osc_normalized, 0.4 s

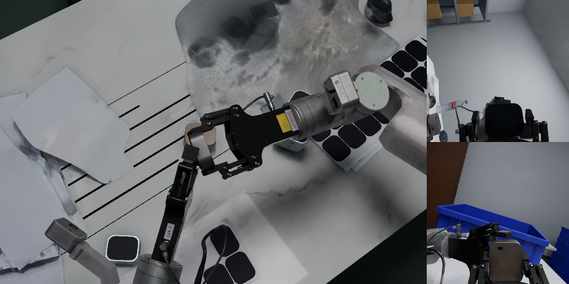R 398 -63 280, 5 97 22, 95 -12 30, 47. L 399 -39 274, 65 -68 33, -28 18 94, 70. Camera 155 65 864, 38 -21 -90, -49 -87 0

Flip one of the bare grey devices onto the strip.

[-0.001, -0.002, -0.006, -0.008, -0.001, 0.003, 0.96, -0.004, -0.020, 0.001, -0.003, 0.004, 0.004, 0.49]
